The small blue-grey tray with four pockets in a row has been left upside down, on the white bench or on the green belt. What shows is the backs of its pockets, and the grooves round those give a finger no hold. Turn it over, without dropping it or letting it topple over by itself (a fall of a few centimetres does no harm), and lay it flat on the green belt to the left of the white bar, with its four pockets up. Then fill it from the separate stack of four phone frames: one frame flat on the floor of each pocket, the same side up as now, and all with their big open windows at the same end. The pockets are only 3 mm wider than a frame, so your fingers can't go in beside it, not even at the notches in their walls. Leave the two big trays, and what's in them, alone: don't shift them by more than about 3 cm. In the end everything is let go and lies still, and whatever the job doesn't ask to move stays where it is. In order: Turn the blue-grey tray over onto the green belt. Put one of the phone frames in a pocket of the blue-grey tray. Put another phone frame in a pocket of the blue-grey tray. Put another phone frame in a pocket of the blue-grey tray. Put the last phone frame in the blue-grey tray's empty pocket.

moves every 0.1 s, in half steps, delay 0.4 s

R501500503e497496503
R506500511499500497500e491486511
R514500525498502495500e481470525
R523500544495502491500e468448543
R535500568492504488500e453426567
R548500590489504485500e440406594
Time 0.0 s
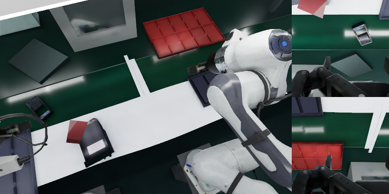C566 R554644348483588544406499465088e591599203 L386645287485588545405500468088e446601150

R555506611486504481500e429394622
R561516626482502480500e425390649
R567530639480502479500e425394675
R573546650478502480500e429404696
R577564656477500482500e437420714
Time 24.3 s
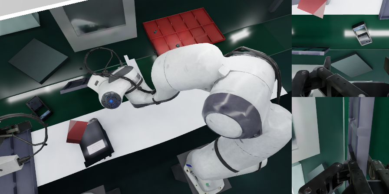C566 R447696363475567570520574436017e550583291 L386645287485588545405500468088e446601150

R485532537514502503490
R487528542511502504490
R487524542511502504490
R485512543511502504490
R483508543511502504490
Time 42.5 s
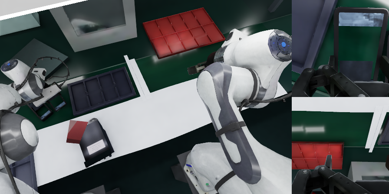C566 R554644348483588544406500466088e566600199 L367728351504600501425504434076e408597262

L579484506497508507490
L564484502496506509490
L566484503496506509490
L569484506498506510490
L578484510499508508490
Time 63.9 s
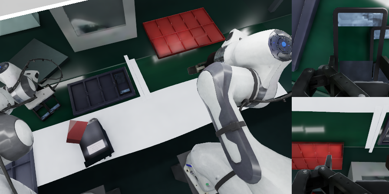C566 R554644348483588544406499466088e566600199 L360728347504600501426504433076e406596261

L556496510497508507490
L558496511499508508490
L562496512499508508490
L572496514498510510490
L556496510498508510490
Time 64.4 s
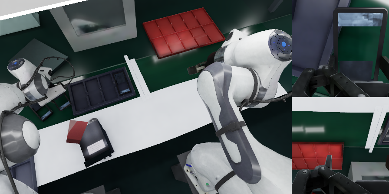C566 R554644348483588544406500466088e566600199 L375728352504600501422504437076e410596262

L560496511499508508490
L562496512499508508490
L571496516499510508490
L553496513499506508490
L558496517499508508490
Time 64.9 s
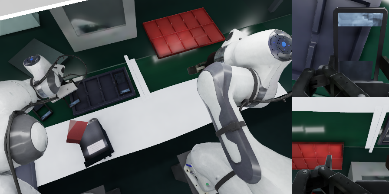C566 R554644348483588544406499466088e566600199 L389728356504600500418503443076e415595263

L559496520499508508490
L567496525499510508490
L551496523499506508490
L554498526499508508490
L558500528499508508490
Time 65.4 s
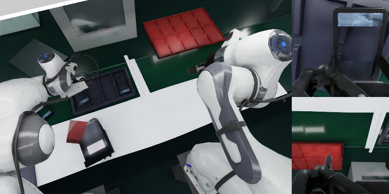C566 R554644348483588544406499466088e566600199 L403728359504600500414503448076e419595263

L569502532499510508490
L552506527496506509490
L554510531496508509490
L557514534496508509490
L563514536497508507490
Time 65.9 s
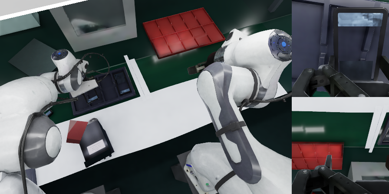C566 R554644348483588544406499466088e566600199 L417726363504600501411504454076e423596264

L551516534497506507490
L542524530497506507490
L528530526496504509490
L521532523496504509490
L517532522496502509490
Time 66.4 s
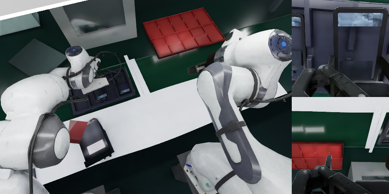C566 R554644348483588544406499466088e566600199 L431726367504600501408504460076e427597266

L513528520498502510490
L510524519499500508490
L508522518499500508490
L507520520499500508490
L507520520499500508490
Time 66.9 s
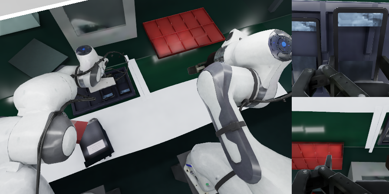C566 R554644348483588544406499466088e566600199 L438729369504600500407504463076e429600269

L505520519499500508490
L502520516499500508490
L497516514499498508490
L493514512499498508490
L491512511499498508490
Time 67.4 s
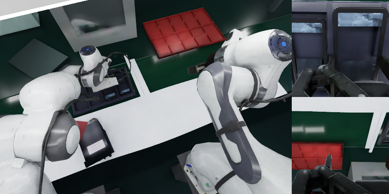C566 R554644348483588544406499466088e566600199 L441731370504600500407504465076e430602270

L491512511499498508490
L491512511499498508490
L494512510499498508490
L497508507
L499504504
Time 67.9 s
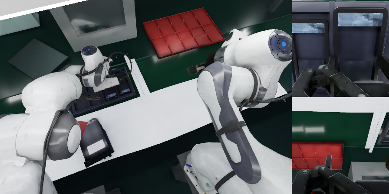C566 R554644348483588544406499466088e566600199 L441732371504600500407503465076e431603271

hold
L494498498
L494496498
L497496497
L499496497
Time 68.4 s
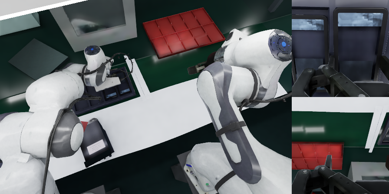C566 R554644348483588544406499466088e566600199 L441734372500600500407500464076e431605273

L501498496
L501498496
L501498496
L500498496
L497506501
L494514504
L493520506
L493524508
L494528510500502500490
L494530515
L494530519
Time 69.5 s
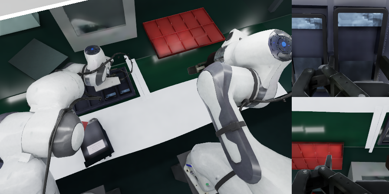C566 R554644348483588544406499466088e566600199 L440734372500600499407500464076e432605273

L496526520
L497520518
L498516516
L498512514
L498510514
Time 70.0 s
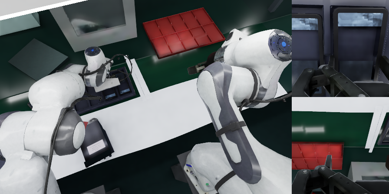C566 R554644348483588544406499466088e566600199 L439737372499600498407499464076e432607274

L498510514
L499510513
L499508508
L499508504
L499506502
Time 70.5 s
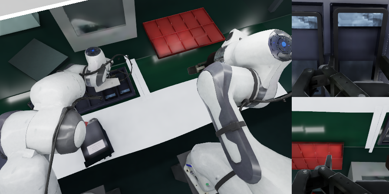C566 R554644348483588544406499466088e566600199 L439738373499600499407499464076e432608275

L498506499
L500506500
L501506498
L501506498
hold
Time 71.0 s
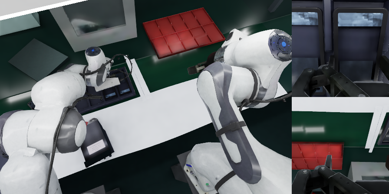C566 R554644348483588544406499466088e566600199 L439738374499600500407499465076e431609275

hold
L503498497
L503498497
L503498497
L503498497
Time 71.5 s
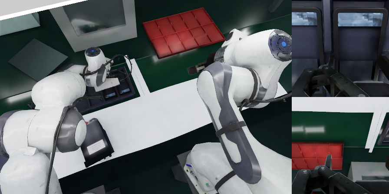C566 R554644348483588544406499466088e566600199 L438739375500600500406500465076e431609276

L503498497
L503498497
L501498496
L501498496
L501498496501500498514
L501498496501500498512
L501498496500500500512
L501498496500500500507
L501496498
L498494499
L498494499
L498494499
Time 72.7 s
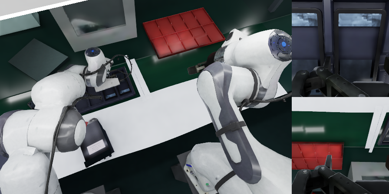C566 R554644348483588544406499466088e566600199 L439740374500600499406500465087e431608275

L500494500
L500494500
L500494500
L487454495
L472412489500498500500
L445416476500494500500
L423434460498490499500
L410466451496488499500
L434490456494492498500
L437502459497492497500
L435504463499492497500
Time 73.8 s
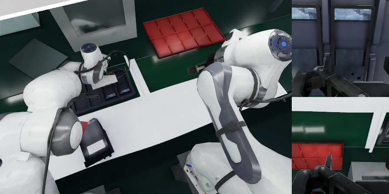C566 R554644348483588544406499466088e566600199 L433729375499600502407500462087e429604272

L426502464499490497500
L441498470499492497500
L437494470501492498500
L435494469501490498500
L425496466501490498500
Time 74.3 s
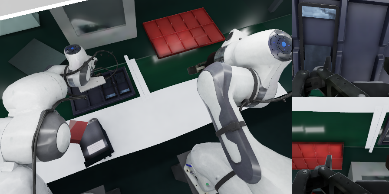C566 R554644348483588544406499466088e566600199 L418728367499600499410499455087e424599268

L442496472501492498500
L438496473501492496500
L434496471501492496500
L425496467503490499500
L440496473503492499500
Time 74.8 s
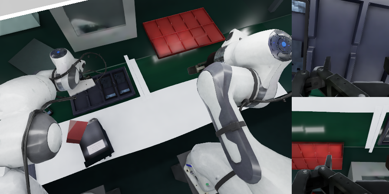C566 R554644348483588544406499466088e566600199 L404728362499600499414499449087e420597266

L440496473501492498500
L436496472501492498500
L426496470501490498500
L441496476501492498500
L439496475503492497500
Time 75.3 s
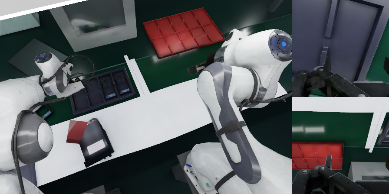C566 R554644348483588544406499466088e566600199 L390728357499600499417499444087e416596263

L435496474503492497500
L424496469503490499500
L441496476501494498500
L439496475501492498500
L436496476501492498500
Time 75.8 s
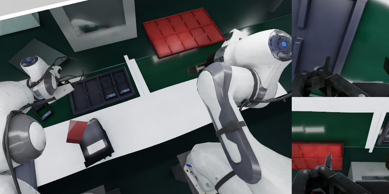C566 R554644348483588544406499466088e566600199 L377728352500600499421499438087e412595262

L425496472501490498500
L442496479501492498500
L437498479501492498500
L432500481501492498500
L428500482501492498500
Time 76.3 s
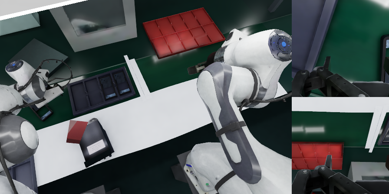C566 R554644348483588544406499466088e566600199 L363728346499600499426499433087e408595260

L436500487501492498500
L445512493501494498500
L457522500
L464528505501498498500
L467532508
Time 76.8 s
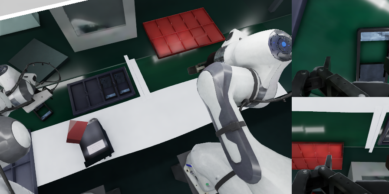C566 R554644348483588544406499466088e566600199 L350728340499600499431499428087e404595259

L468530511501498498500
L470528511
L471526514
L472524515
L472524515502500501500
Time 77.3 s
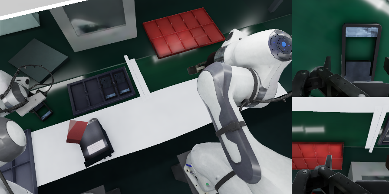C566 R554644348483588544406499466088e566600199 L345730337500600499433499426087e402596259

L475522514
L479518515
L482516517
L486512518
L486512518
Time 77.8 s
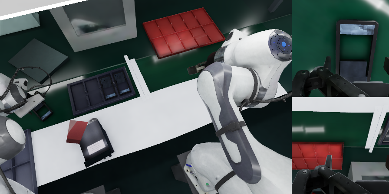C566 R554644348483588544406499466088e566600199 L342732336500600499434499425087e400598260

L487512516
L489512517
L490512513
L492510510
L496506505
hold
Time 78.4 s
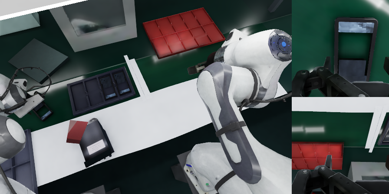C566 R554644348483588544406499466088e566600199 L341733337500600500434500425087e399599260

hold
L503494497
L503494497
L503496497
L503496497
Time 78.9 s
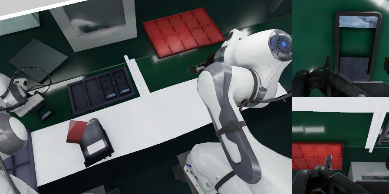C566 R554644348483588544406499466088e566600199 L339735338500600500433500425087e398601262

L503496497
L503496497
L503496497
L503496497
L501506498
L500514500
L498520499
L497526501
L497532503
L494536504498502499500
L493536508
L489532511
L488526513
L490520513
L491518511
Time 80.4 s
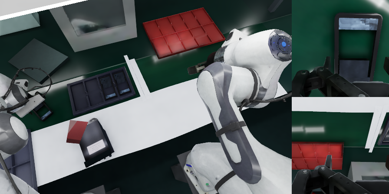C566 R554644348483588544406499466088e566600199 L340737337501600499433500426087e398602263

L491516511
L492514510
L494512509
L498506506
hold
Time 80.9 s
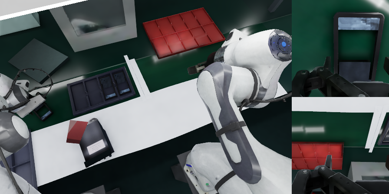C566 R554644348483588544406499466088e566600199 L339739338501600499433499426087e397604264

hold
L503496499
L503496499
L503498497
L503498497
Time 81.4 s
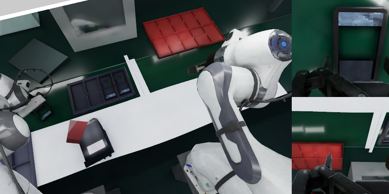C566 R554644348483588544406499466088e566600199 L338741339500600499433500426087e396605265

L501498496
L501498496
L501498496
L501498496
L503498497500500500462
L503498497500500500462
L503498497500500500463
L503498497500500500473
L503498497500500500473
L503498497500500500473
L503498497
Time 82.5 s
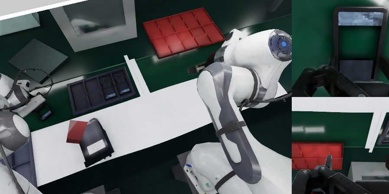C566 R554644348483588544406499466088e566600199 L338741339500600499433500426076e396605265

L503498497
L501498498
L501498498
L510454502
L521410506500502500490
L549412513500508500490
L575430517498512499490
L592460518496516500490
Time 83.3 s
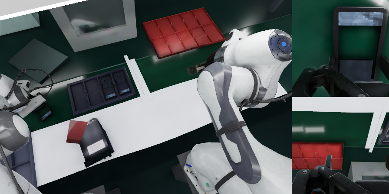C566 R554644348483588544406499466088e566600199 L339740339500600500433500426076e398603264

L572488508495514502490
L570500509494512504490
L566504512494512504490
L572502518496514505490
L554500515495510507490
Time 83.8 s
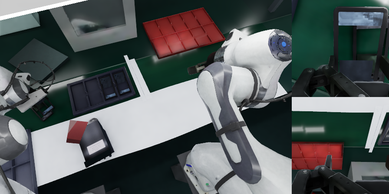C566 R554644348483588544406499466088e566600199 L351728344502600502428503431076e403597260

L557498519497510507490
L561496520497512507490
L571496522497514507490
L555496518497510507490
L559498520497510507490
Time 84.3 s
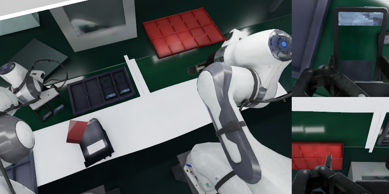C566 R554644348483588544406499466088e566600199 L365728347504600501422504437076e407595260

L561498520497510507490
L570498524497512507490
L555498520499508508490
L558498521498510510490
L560498522498510510490
